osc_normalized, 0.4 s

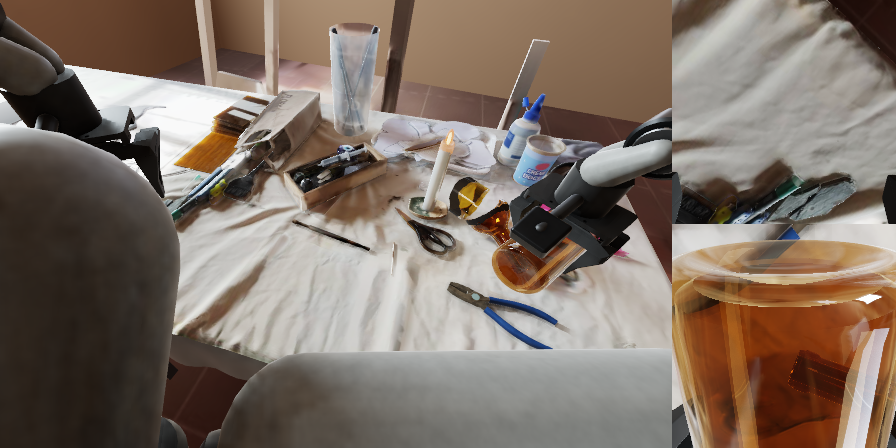R 329 -240 94, 2 0 -100, 84 55 2, 74. L 334 317 193, -1 -1 -100, -33 94 0, 89. Base. Camera 56 59 428, 70 -1 -72, -1 -100 0

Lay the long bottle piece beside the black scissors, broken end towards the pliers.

[0.087, 0.355, -0.009, 0.001, 0.020, -0.450, -0.22, 0.000, 0.000, 0.000, 0.000, 0.000, 0.000, -0.99, 0.000, 0.000, 0.000]
